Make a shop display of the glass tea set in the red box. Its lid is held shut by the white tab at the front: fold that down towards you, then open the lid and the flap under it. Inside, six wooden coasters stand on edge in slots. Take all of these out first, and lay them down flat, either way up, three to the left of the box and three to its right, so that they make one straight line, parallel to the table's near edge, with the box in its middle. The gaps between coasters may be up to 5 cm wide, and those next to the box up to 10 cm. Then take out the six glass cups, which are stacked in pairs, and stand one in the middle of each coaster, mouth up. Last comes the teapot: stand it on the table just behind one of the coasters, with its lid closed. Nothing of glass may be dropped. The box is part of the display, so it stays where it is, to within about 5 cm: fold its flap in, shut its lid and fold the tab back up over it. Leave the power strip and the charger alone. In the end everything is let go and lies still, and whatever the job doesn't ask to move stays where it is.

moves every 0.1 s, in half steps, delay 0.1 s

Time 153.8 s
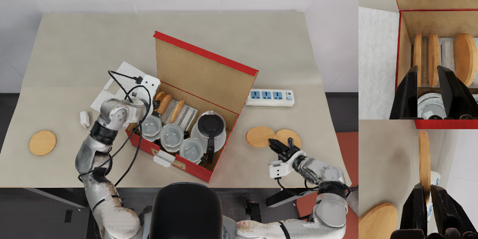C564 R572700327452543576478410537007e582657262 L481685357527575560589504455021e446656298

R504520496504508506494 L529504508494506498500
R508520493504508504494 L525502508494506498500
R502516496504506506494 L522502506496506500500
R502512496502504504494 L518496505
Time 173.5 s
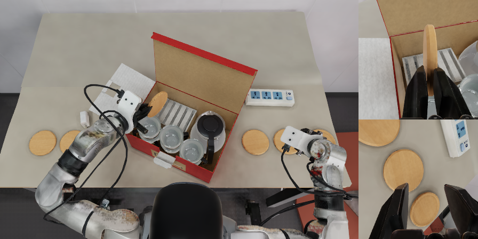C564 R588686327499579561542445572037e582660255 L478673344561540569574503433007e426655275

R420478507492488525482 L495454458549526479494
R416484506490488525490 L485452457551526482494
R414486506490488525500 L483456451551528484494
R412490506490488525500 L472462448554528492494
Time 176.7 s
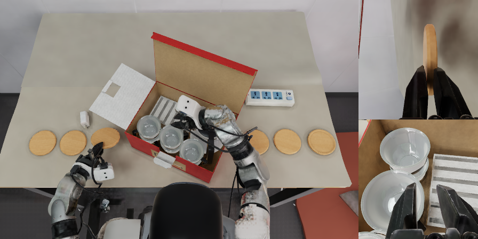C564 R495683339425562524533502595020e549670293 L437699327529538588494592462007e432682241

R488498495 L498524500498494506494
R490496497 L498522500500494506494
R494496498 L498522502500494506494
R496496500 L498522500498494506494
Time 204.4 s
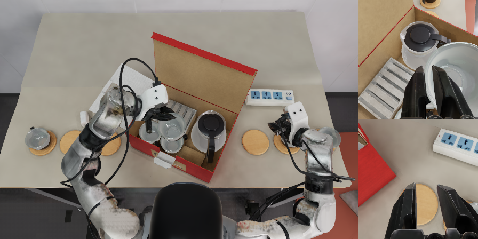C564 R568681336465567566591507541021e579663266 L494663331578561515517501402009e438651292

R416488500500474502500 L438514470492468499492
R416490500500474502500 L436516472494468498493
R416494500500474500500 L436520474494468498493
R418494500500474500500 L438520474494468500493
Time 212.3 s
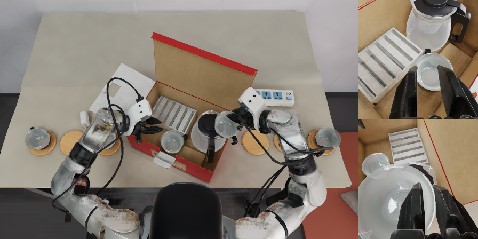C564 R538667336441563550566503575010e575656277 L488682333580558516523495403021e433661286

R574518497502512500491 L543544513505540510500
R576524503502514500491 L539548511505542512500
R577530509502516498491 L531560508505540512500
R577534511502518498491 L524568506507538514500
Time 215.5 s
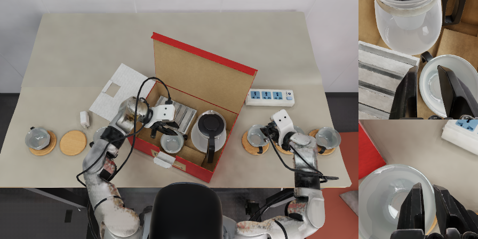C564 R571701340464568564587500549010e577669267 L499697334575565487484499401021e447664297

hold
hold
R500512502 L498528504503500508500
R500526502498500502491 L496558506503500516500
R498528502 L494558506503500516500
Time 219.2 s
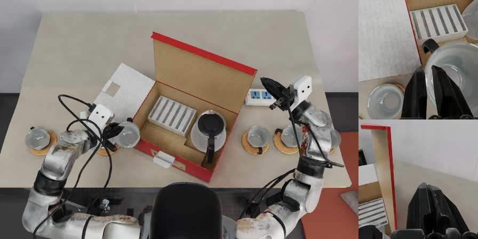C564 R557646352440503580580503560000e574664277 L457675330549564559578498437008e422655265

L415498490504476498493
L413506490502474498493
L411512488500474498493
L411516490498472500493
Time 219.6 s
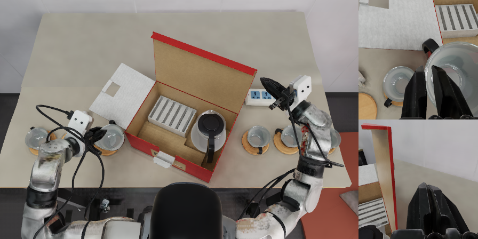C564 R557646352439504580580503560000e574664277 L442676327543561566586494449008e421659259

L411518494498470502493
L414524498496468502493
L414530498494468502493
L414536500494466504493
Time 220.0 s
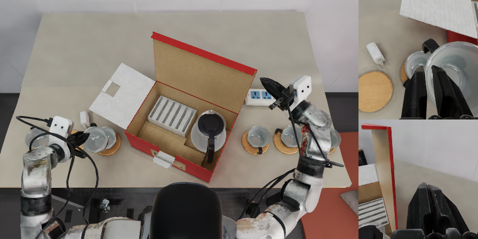C564 R557646352439504580580503560000e574664277 L428680327532562572593492465008e421661256

L414540502492462505493
L416546506490460507493
L416548510488460507493
L420554509488458507493
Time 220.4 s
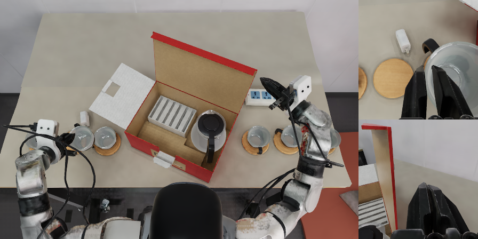C564 R557646352439504580580503560000e574664277 L417685329518564575598492484008e422663256

L421556511487458509493
L446542504488472507493
L452542501489474509493
L454542501491474509493
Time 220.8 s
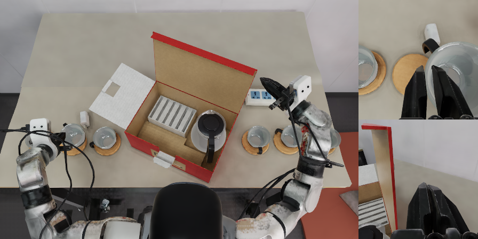C564 R557646352439504580580503560000e574664277 L406693332500567574600493506008e423665261

L454538505491474509493
L464526498493482509493
L472526498493486509493
L476526498492488507493
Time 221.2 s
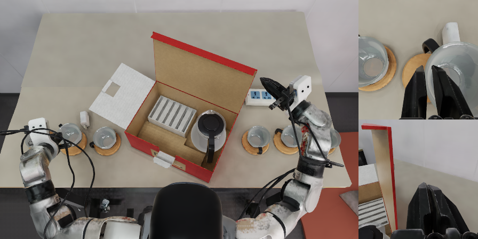C564 R557646352439504580580503560000e574664277 L401697334491569572598495517008e424667264

L476526500494490506493
L478524496494490506493
L480520495495492508493
L482516497495492508493
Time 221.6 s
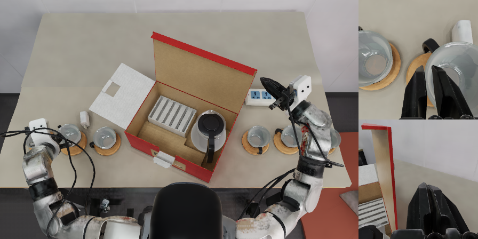C564 R557646352439504580580503560000e574664277 L399701335486570570597496524008e425669266

L482516497495492508493
L482518497494492506493
L486512495496494506493
L487508493496498506493
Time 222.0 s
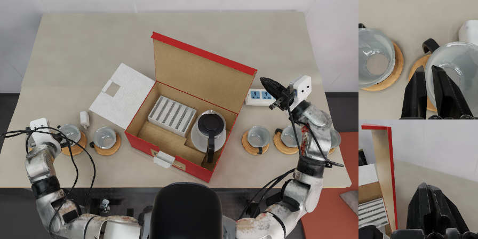C564 R557646352439504580580503560000e574664277 L398703336483571569596497527008e425670267

L491504493496500506493
L489500493496500506493
L489502493496500506493
L489502493496500506493
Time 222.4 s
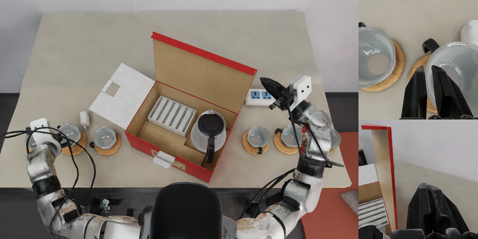C564 R557646352439504580580503560000e574664277 L397703335482571568596498528008e426670267

L492500495
L496502496
hold
hold
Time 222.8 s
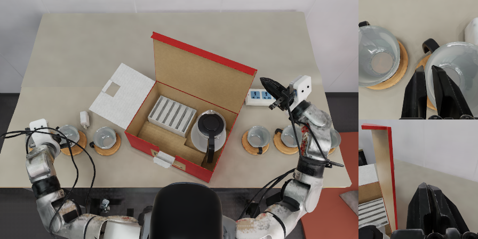C564 R557646352439504580580503560000e574664277 L396704335480571567596500528008e425670267

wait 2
L500512500
L500526500
L500526500
L500524500
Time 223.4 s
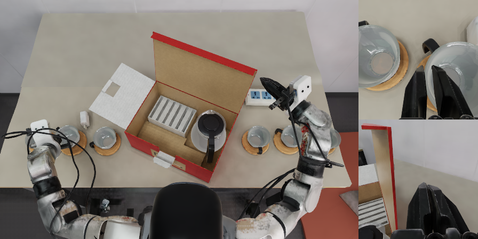C564 R557646352439504580580503560000e574664277 L396705335480571568596501527008e426671267

L500516500500498498515
L500514500500498498515
L502504500500500498511
L502500498
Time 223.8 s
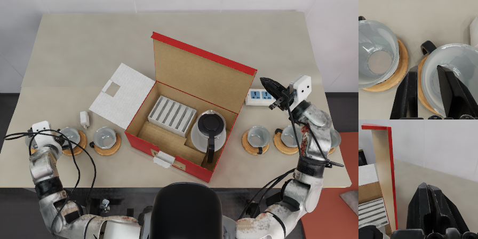C564 R557646352439503580580503560000e574664277 L396707335480570568596501528021e426671267

L504474498
L502450498
L522444506510512495500
L543454513519524491500
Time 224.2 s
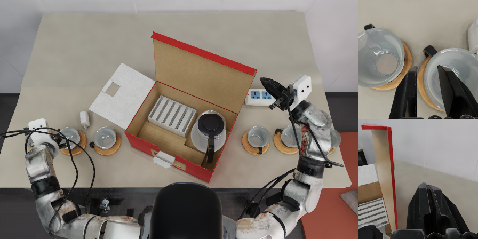C564 R557646352439503580580503560000e574664277 L395702335479570568596502527021e425669266

L558472520527532490500
L560476530532534492500
L562482532532534492479
L562486528530534492479
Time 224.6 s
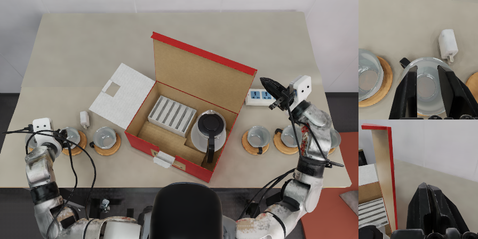C564 R557646352439503580580503560000e574664277 L405697339498559581600496506009e425671263

L562488524530534492492
L562490520528534492500
L559490518528534494500
L559490518528534494500
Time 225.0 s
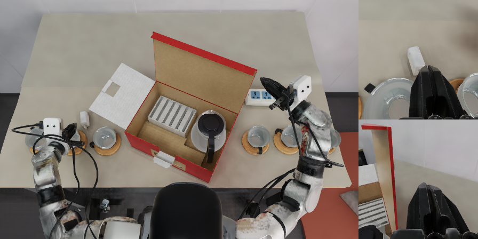C564 R557646352439503580580503560000e574664277 L415694343516545588599492486000e426674262

L559494518526534494500
L560494520526534494500
L554492520526532494500
L545494517522526494500
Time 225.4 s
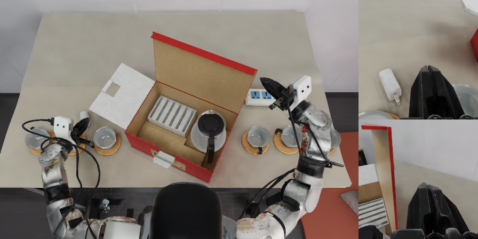C564 R557646352439503580580503560000e574664277 L427692347539528588592495461000e428677264

L537496513518522495500
L523500508510512497500
L529488508514516495500
L541472507520524495500
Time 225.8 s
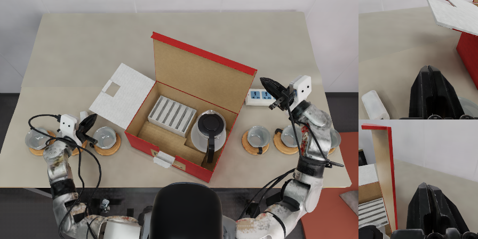C564 R557646352439503580580503560000e574664277 L433690349548519585587498451000e430679268

L532476506516520495500
L516492503506510496500
L506502502
L504500502
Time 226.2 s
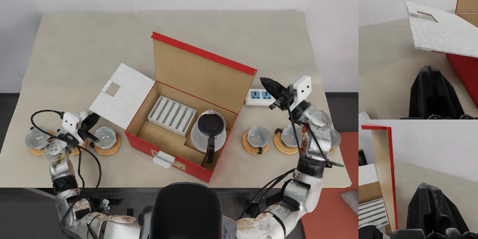C564 R557646352439503580580503560000e574664277 L436687350556513582583501444000e431679270

L504500502
L504500502
L504500502
hold
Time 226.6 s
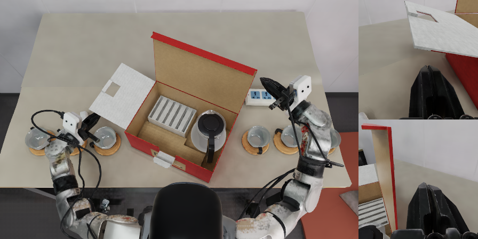C564 R557646352439503580580503560000e574664277 L437687350556513582582500443000e431679270

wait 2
L520458497502502498500
L537416491502506498500
L557390480502516500500
L564388472500522498500
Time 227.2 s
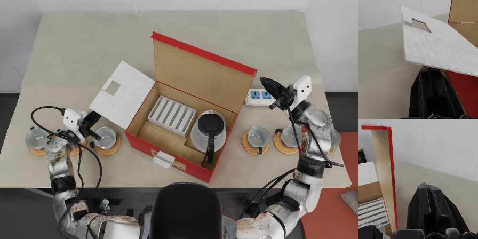C564 R557646352439503580580503560000e574664277 L442676349560512579580501440000e429676268

L564418468496522500500
L562444466494520500500
L562464468494518504500
L564472466494516504500
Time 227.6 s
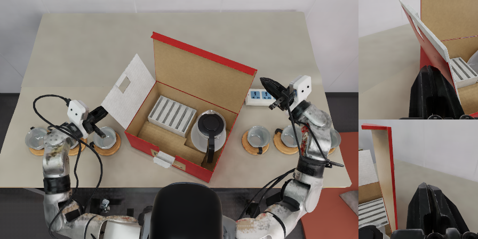C564 R557646352439503580580503560000e574664277 L454665343569516570571500430000e426671268

L566486467492514507500
L568496467493514509500
L564514472489512515500
L564526474485510517500
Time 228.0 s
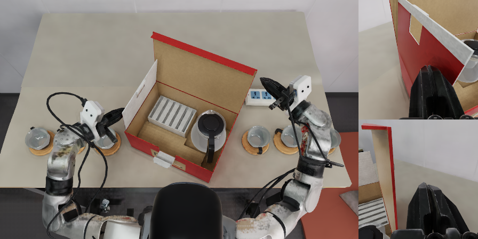C564 R557646352439503580580503560000e574664277 L465664338574522564565500424000e426669268

L559542478483508517500
L555552480483508519500
L543562487483508519500
L534570492483508519500
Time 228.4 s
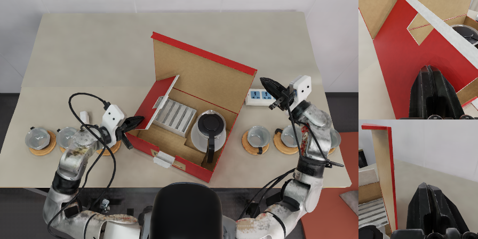C564 R557646352439503580580503560000e574664277 L477672334575537555559501419000e426669271

L518578501483502519500
L505582508485498521500
L497556508491496515500
L493528509497496508500
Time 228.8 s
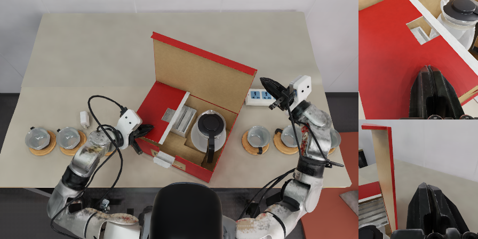C564 R557646352439503580580503560000e574664277 L480683333572549549557499418000e427669273

L508492501505506516500
L522474493510516525500
L533478482512524533500
L539492477512526533500
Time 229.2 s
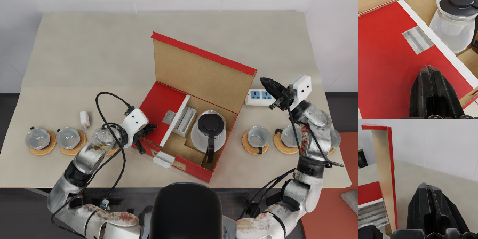C564 R557646352439503580580503560000e574664277 L484681332570554546550508414000e428666277

L540504475510526533500
L539506479512526533500
L539510481510526531500
L537510483510528531500
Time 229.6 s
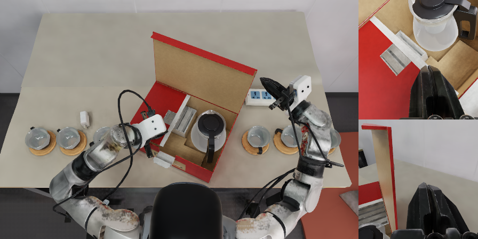C564 R557646352439503580580503560000e574664277 L492680327567564538530524408000e431660284

L535508486510528531522
L533508488510528531522
L533508490510528529524
L532508492510528529511
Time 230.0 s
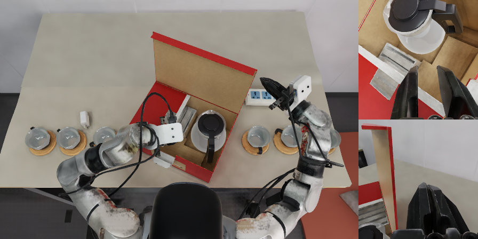C564 R557646352439503580580503560000e574664277 L500680323561574529505533406023e437655291

L532506496510528529505
L534504498510530527500
L534504500510530525500
L532504502512530525500
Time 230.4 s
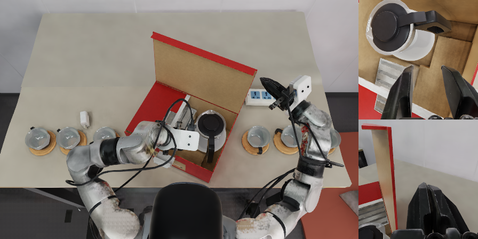C564 R557646352439503580580503560000e574664277 L506680320552582522479537410030e444648297

L534502504512530525500
L534500504512532525500
L534500506512532525500
L535500508514532523500
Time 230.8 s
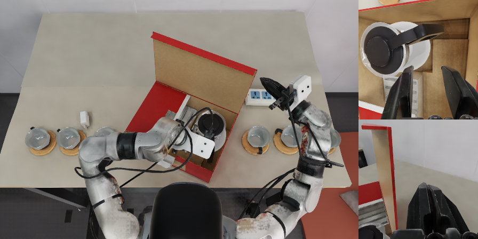C564 R557646352439503580580503560000e574664277 L514681318541590515451535420030e454642300

L535500508514534523500
L535498510514534523500
L533498512513534521500
L529500514513534521500
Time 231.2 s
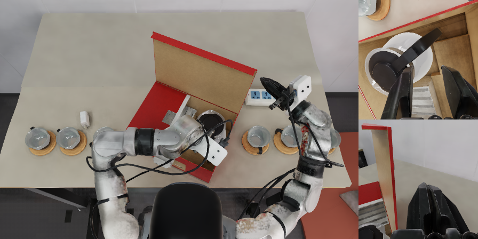C564 R557646352439503580580503560000e574664277 L520682316530595512429530436030e462639302

L523500514513536521500
L521500513513536521500
L519500513513536519500
L517502513513536519500
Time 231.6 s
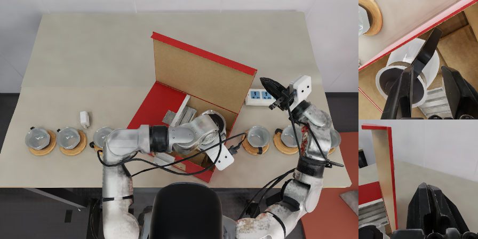C564 R557646352439503580580503560000e574664277 L523684316521597511414523454030e469637302

L513502515513536519500
L511502513513536521500
L507502514513538521500
L505502514513538521500
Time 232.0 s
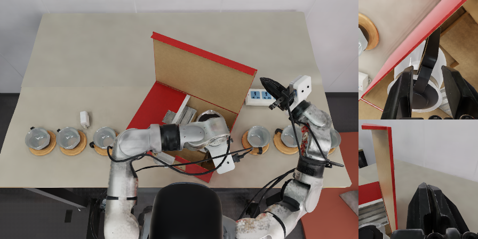C564 R557646352439503580580503560000e574664277 L525686316511599512404513477030e475637301

L503502514513536521500e529484488
L503502514513536521500e531480488
L503502510507522512500
L502502506502508504500
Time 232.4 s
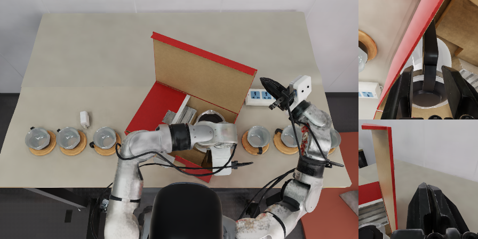C564 R557646352439503580580503560000e574664277 L525687317500598518400500500030e480635300

L502496506
L504494506
L504494506
L505494508
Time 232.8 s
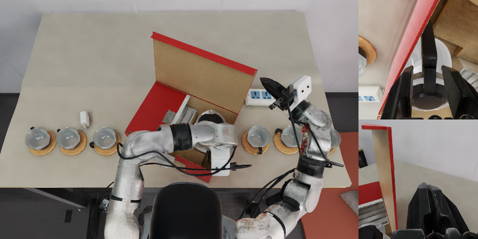C564 R557646352439503580580503560000e574664277 L525687318499598518400499503030e480635300

L504494506
L504496504
hold
hold
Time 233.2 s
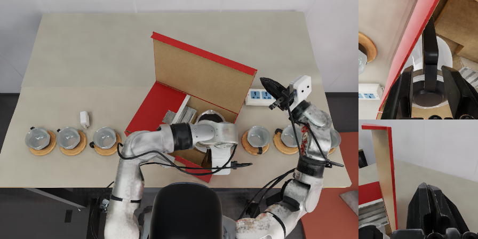C564 R557646352439503580580503560000e574664277 L526687318500598519400500502030e480635300

hold
hold
L494500504500508500500
L487500509500516500500
L488518507500514500500
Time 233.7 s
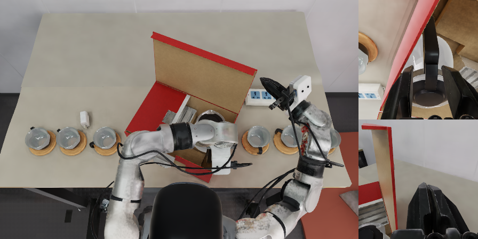C564 R557646352439503580580503560000e574664277 L525687318501598518400500504030e480635300

L492540505500506500500
L492554503500502502494
L490554505500500502494
L492542505500500502493
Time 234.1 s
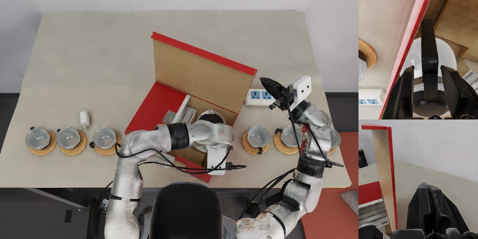C564 R557646352439503580580503560000e574664277 L525692319503598518400501509027e479637301

L494532502e504506502
L498522500500502502489e506502500
L496516498500500504490
L496508496498500502481
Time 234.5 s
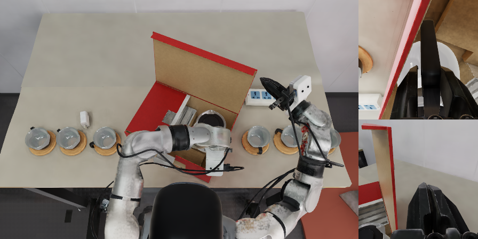C564 R557646352439503580580503560000e574664277 L524697320503598519400501509020e479639301

L496506496498500502481
L496502496498500502481
L496498496
L492474495
